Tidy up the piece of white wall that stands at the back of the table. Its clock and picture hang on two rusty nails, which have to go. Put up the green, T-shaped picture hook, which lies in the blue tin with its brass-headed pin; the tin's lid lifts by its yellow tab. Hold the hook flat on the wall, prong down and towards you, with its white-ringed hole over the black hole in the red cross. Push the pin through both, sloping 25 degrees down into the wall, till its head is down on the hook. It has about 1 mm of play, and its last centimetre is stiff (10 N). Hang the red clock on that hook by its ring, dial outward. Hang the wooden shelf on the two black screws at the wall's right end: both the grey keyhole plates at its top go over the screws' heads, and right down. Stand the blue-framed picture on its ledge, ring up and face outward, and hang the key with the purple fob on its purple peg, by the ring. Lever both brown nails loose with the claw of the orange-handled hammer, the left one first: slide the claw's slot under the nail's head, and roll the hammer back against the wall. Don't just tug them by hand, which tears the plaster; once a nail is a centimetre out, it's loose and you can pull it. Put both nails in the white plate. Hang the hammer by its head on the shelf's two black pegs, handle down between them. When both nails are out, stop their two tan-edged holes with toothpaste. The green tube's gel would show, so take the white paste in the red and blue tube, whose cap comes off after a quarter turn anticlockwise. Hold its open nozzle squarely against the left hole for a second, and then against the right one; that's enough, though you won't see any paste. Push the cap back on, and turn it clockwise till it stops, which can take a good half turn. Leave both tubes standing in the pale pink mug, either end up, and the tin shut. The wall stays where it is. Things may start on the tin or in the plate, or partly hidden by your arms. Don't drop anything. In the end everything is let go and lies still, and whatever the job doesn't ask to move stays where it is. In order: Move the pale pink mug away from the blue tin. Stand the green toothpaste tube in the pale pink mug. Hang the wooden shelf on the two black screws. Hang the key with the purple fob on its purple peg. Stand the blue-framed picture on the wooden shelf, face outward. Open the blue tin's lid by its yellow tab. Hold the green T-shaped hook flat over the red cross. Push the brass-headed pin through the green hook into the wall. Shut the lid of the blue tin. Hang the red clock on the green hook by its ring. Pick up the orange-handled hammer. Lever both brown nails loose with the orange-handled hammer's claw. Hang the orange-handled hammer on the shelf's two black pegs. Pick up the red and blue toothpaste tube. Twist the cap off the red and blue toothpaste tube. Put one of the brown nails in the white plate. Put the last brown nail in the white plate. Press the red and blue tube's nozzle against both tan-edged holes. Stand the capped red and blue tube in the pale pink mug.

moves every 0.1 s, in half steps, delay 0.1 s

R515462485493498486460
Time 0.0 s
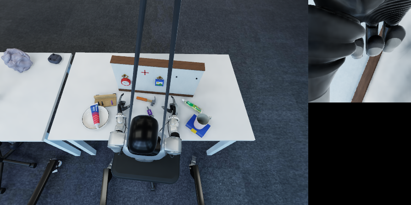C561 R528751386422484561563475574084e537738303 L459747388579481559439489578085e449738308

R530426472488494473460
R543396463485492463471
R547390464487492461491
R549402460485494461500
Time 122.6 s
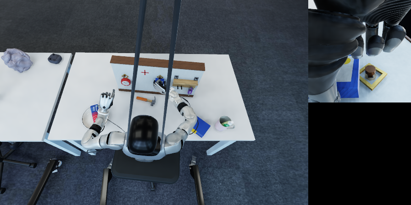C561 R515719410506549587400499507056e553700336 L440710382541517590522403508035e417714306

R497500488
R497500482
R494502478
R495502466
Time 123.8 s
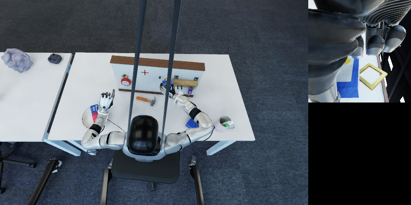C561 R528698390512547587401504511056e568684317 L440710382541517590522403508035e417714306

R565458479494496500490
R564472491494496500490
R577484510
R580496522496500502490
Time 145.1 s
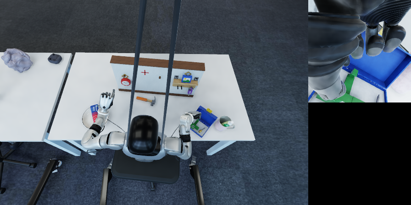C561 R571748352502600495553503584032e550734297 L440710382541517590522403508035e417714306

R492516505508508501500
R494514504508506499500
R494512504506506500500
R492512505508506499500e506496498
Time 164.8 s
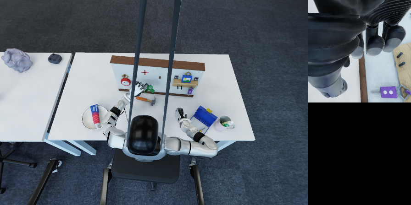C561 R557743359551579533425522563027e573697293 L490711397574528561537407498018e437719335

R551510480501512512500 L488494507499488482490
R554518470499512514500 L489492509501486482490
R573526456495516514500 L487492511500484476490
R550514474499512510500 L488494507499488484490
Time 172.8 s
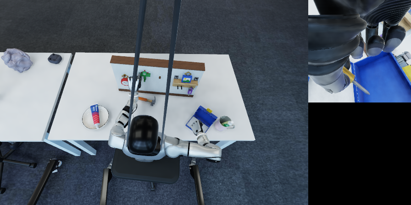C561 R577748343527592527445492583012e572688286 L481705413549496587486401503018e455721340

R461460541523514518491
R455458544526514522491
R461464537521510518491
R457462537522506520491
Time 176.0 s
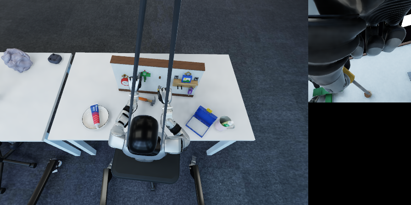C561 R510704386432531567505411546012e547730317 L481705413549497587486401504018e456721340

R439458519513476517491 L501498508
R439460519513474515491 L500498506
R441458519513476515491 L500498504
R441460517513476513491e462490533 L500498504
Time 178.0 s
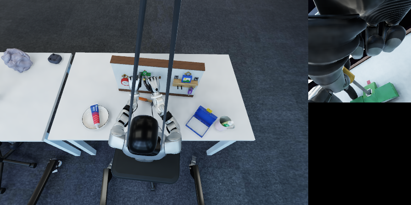C561 R489697399413513548508408539012e534724330 L482705414549497587487401504018e457720341

R494478494506498502491
R494478494506498502491
R492478495506498502491
R492478495506498502491
R492478495506498502491
R494478494506496502491
R492478495506496502491
R494482494
R496484496
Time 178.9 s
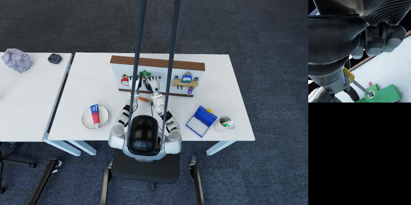C561 R489696399413512548508408538012e534724331 L482705414549497587487401504018e457720341

R496486496
R496486496
R496486496
R496486496
R496486496
R498488496
R498492496
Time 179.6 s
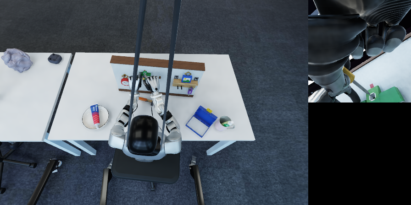C561 R489695399413511548508407537012e534724331 L482705414549497587487401504018e457720341

R498494496
R498496498
R500496498
R498498504 L498498502
R495498510 L496496502
R497500510 L496496502
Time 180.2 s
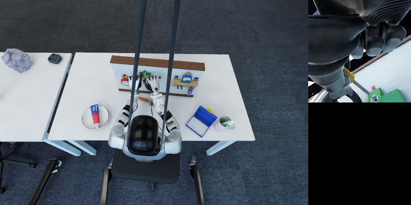C561 R488694399413511548508407536012e534723331 L482705414549497587487401504018e457720341

R499504508 L496496502
L496498502
L496498502
L496498502
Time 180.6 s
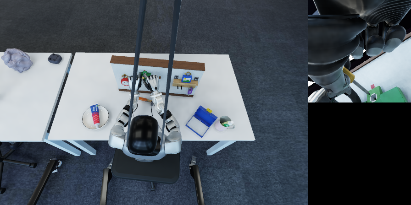C561 R488695400413511548508407536012e533723332 L482705414549497587487401504018e456720341

L496496502
L496498502
L496498502
L496498502
L496496502
L494496502
L494496502
L494496502
L494496502
L494496502
L494496502
L494498502
L494498502
L494498502
L494498502
L494498502
L492498503
L494498502
L494498502
L494498502
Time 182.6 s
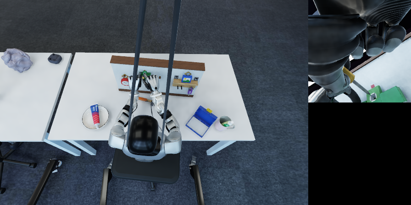C561 R488695400413511548508407536012e533723332 L481705414550497587487401504018e456720341

L494498502
L494498502
L494498502
L494498502
R500502504 L496500502
R501504510 L498500502
R501506512 L500500502
R503506514
R503508514
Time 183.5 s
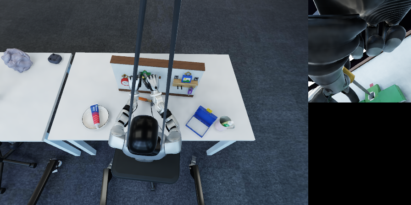C561 R488696402413511548508407536012e533722333 L481705414549497587487401504018e456720341

R503506512
R501508512
R503506514
R503506512
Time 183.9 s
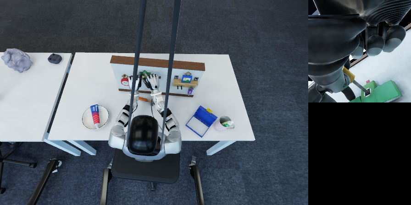C561 R488697404413511548508407536012e532721334 L481704414549497587487401504018e456720341

R501504510
R501502508
R501502508
R500502506
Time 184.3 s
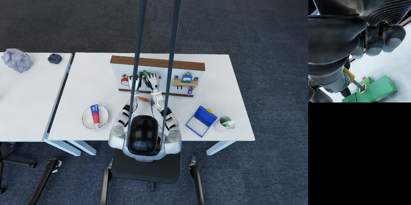C561 R488698405413511548508407537012e532720335 L481704414549497587487401504018e456720341

R501500508
R501502510
R501502512
R501500508
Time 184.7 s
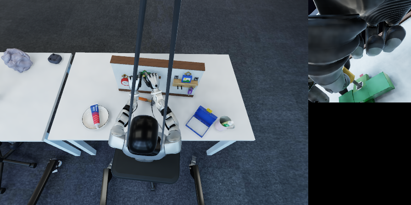C561 R489699407413511548508407537012e531719335 L481704414549497587487401504018e456720341

hold
hold
hold
hold
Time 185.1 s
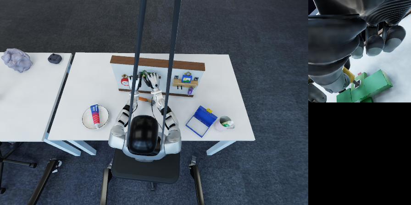C561 R489699408413511548508407537012e531718336 L481704414549497587487401504018e456720341

R500500504
R501502510
R501502512
R501504514
R501502512
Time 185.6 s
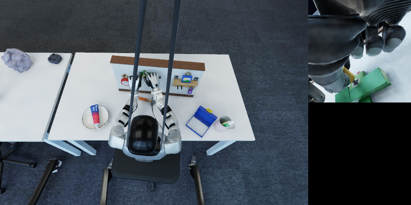C561 R489699408412510547508407536012e531718336 L481704414549497587487401504018e456720341

R501502512
R501502510
R501502510
R501502510
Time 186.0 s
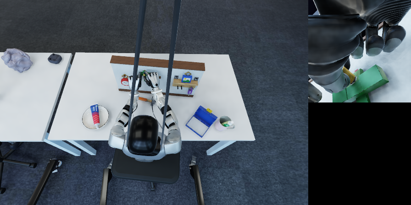C561 R489700409412510547508407535012e530716337 L481704414549497587487401504018e456720341

R501502512
R501502512
R501502512
R500500500500500500491
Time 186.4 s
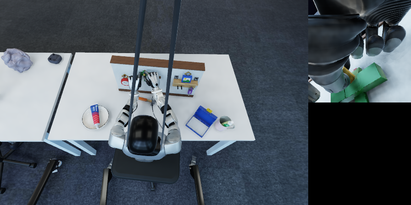C561 R489700410412509546509407535012e530716338 L481704414549497587487401504018e456720341

hold
hold
hold
hold
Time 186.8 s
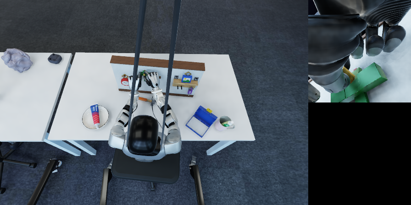C561 R489700410412509546509407535012e530716338 L481704414549497587487401504018e456720341

R498502500500500500540 L500500502498500500540
R498502500500500500540 L500500502498500502540
R498502500500500500539 L502498500500500500540
R500504500498500498516 L508498497502502500530
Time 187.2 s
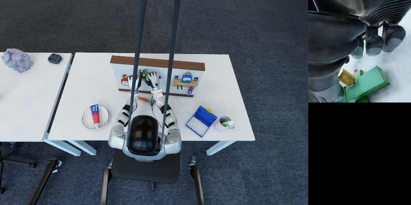C561 R489700410412508546509407534046e529716338 L480705415548499588487401506052e456720341

R500504500498500498508 L508498495502502500521
L508500495502502500509
R502504502 L508500495
R502504502 L506502496
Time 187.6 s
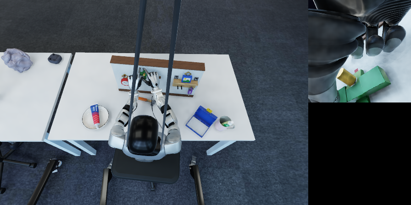C561 R489700410412508546509407534057e530716338 L481704415547498588487401505076e456720341

R502504502 L506502496
R502506502 L508502495
R502506502 L508502495
R527504486 L492506473
R552502468 L478508450502504502500
R569490457492504499500 L476508442505506512500
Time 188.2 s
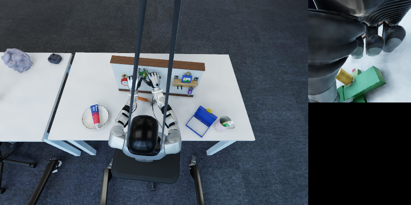C561 R493701409412510547509407536057e533718336 L477707412546500589487401507076e453722338

R565478455488508497500 L488502447509508519500
R546478466490508499500 L497504464507508517500
R552482470484512497500 L496514476508508521500
R562488473476516496500 L495522482508508529500
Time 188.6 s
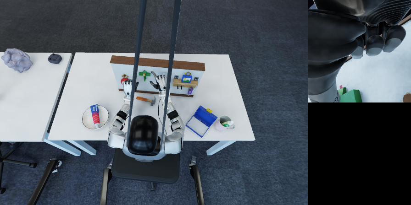C561 R502699402414515549508410542057e542723329 L474707406549501587497400503076e445726332

R564490475478516496500 L493526485506508530500
R564492473476516498500 L493530486504506530500
R572500472474518498500 L491532489504506532500
R570502475476518498500e524508472 L491530489504506530500
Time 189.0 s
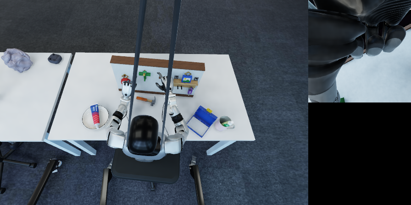C561 R514697398420526555510417554057e548724325 L471710404550507586515401499076e440725332

R570504473476518500500e522506474 L491530491504506530500
R576506470474520498500 L491530491504506532500
R576506470474520498500 L489530491504504532500
R576508468474520500500 L489526491504504532500
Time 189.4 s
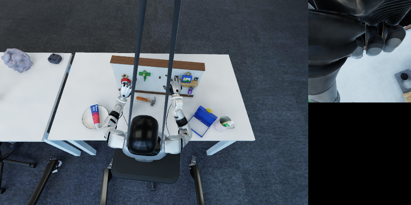C561 R526698393426535558515425564057e553724320 L469714403550514585532406496076e437723331

R578512466472520502500 L489526493504504532500
R578514466474518500500 L487524493504504530500
R577514464474518502500 L490524495504502530500
R577518464472518502500 L488524495504502532500
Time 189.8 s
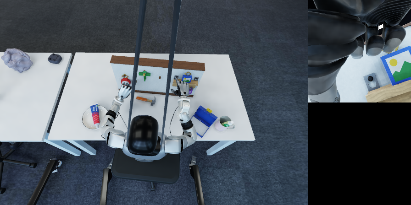C561 R538699388432544559522435573057e558722316 L466717403548520585548413493076e434720331

R577518464472518504500 L488522497504502532500
R577518462472518504500 L484522497504502532500
R579520460472520506500e519494464 L484522497504500532500
R577520460474520506500e516494467 L484522497504500532500
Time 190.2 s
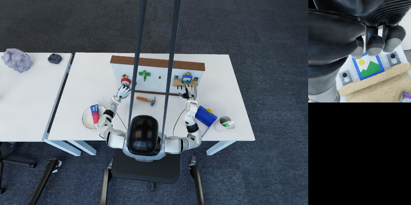C561 R550702381436552557530449580057e563719310 L464720403544526586563423491076e431718332

R577522458474520506500 L484520499504500532500
R581524458472520504500 L484520501502498532500
R577526460472520506500 L484520501502498532500
R577528460473520508500 L482520501502498532500
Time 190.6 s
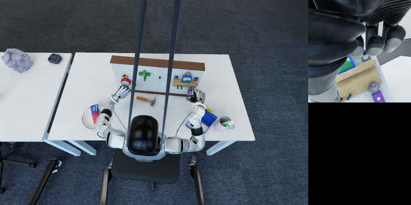C561 R562705375440558555540462583057e566718304 L462722403538531587576436490076e430715332

R577530458473520510500 L482518501503498534500
R573528460475518510500 L480518504502496532500
R573530460473520512500 L482518503502496532500
R575534458471520512500 L482516505503496534500
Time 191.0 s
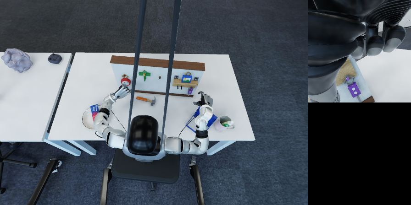C561 R573710369441561552550477583057e568715300 L459724404531536588587452489076e428713332

R567532463475520510500 L480516506502496530500
R566538465475520514500 L480516506502494532500
R568542465473522516500 L479516508503494536500
R560538467475518514500 L481512508502494532500
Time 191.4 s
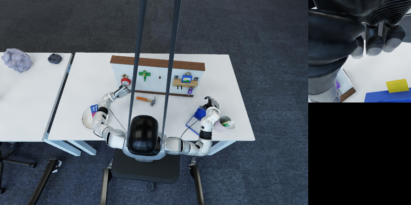C561 R583715364441564550560493580057e569713298 L456726405520539590595470492076e427711333

R556540474475518516500 L483512509500496530500
R550544478477518516500 L483512509500494530500
R549544480477518516500 L481512508500494530500
R539542487481514513500 L482512505498494526500
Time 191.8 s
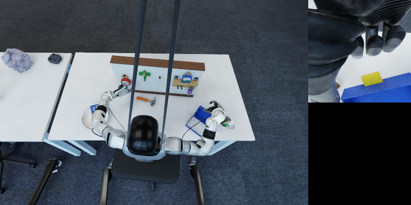C561 R591722361439563548567508574057e570711298 L454726407511540591599487494076e426707334

R531536492485510511500 L486510505498496520500e494476506
R526534494487508509500 L488508505497496516500e497476508
R522528494488508507500 L488510503497494510500
R520524494488508505500 L488512503496494506500
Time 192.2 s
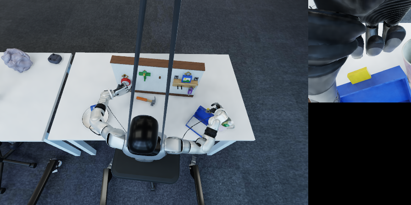C561 R594727361437562547569517571057e570711301 L453727408505541591600499495076e425704334

R517520493490506503500 L488506503498496506500
R517520493490506503500 L488502505501496508500
R517518493492506503500 L488504505499496508500
R517518493492506503500 L486504505499496508500
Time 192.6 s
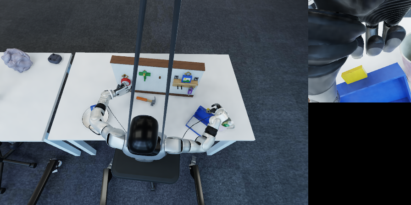C561 R595729362436561546570521569057e570710302 L453727409503541591600501497076e425703335

R515514491492506501500 L488504503498498506500e500486504
R511510489494504500500 L490504501e500488504
R509506489494504498500 L490506499
R509504489 L490508499
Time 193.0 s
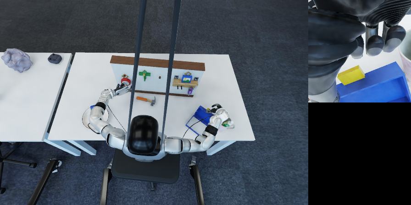C561 R596730362435561546570523567057e570710304 L453727409502541591600505496076e425701335

R507504489 L490502501
R509504489 L490502501
R507504489 L490502501
R507504489 L490502501
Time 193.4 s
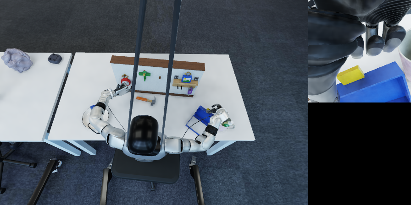C561 R596731362436561547570524567057e570710304 L452727409501541591600505496076e425701335

R507502489 L490502501
R507504489 L490502501
R507504489 L490502501
R507504489 L492502501
R507504489 L494502500
R507504489 L494502500
R507504489 L494502500
R507504489 L494502500
R507502491 L494502498
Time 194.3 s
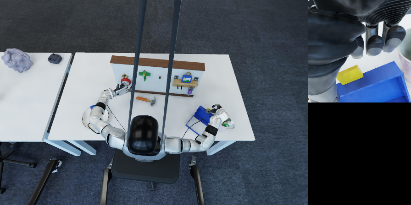C561 R597731362436561546571524566057e570710304 L452727409501541591600505497076e425701335

R506500496 L494502500
R504498498 L494502500
R504498496 L494504500
R504498498 L496502500
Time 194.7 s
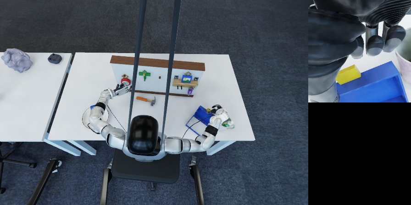C561 R597731361436562546571524566057e570710303 L452727409501541591600505497076e426702336

R504498498 L496502500
R504498498 L496502500
R504498498 L496502500
R504498498 L496502500
R491510493 L499502510
R479524490 L502502520
R471522486 L504500526500496500500
R469510486 L500498526
R464490471 L500500522
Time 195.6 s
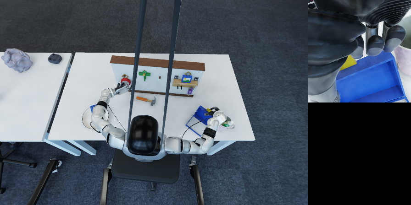C561 R593735358436563545571525566057e569713298 L453727413500541591600504498076e429702338

R457476459 L499500518
R450472448 L499502514
R448476446 L499502514
R446486444 L499502510
